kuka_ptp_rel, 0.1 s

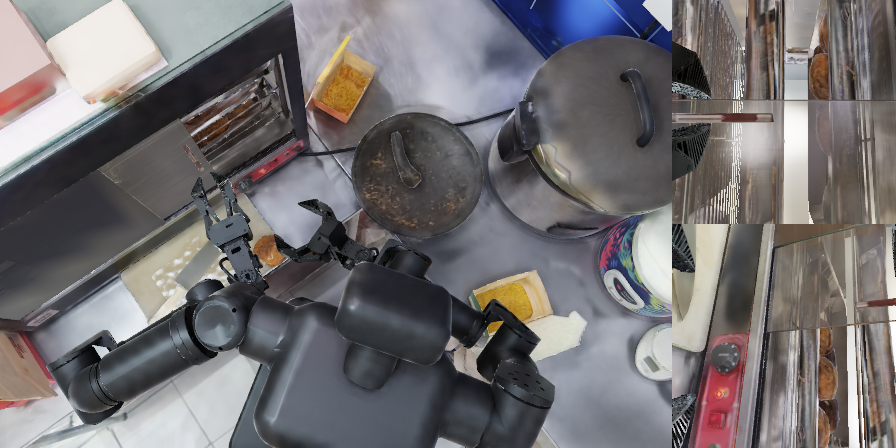R joints -29 -15 78 -103 -31 21 -2, 260 290 178, 19 93 -32, 97 -23 -7, 95. L joints 67 40 6 -151 -158 14 -79, 247 441 350, 68 73 -8, -73 68 0, 23. Camera 7 49 1428, 22 9 -97, 36 -93 0

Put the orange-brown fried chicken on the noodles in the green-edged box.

R: PTP_REL {A1 -1.22, A2 0.10, A3 3.39, A4 1.08, A5 -0.97, A6 -1.03, A7 -2.24}
L: GRIP(21.8)
